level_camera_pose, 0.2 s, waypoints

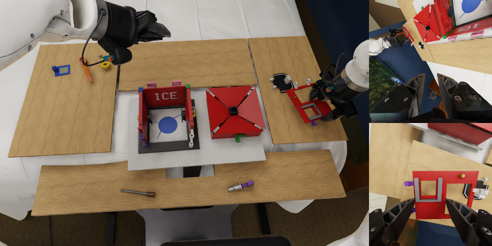R 420 625 362, -8 100 1, -32 -3 95, 65. L -56 402 434, 69 61 40, -73 61 31, 26. Camera 735, 0 90 44, 100 0 0
R605656340492600501468497595065 L486601359569561540427561531026

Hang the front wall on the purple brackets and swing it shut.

R599654342488599502468494594023 L486601359569561540427562531027
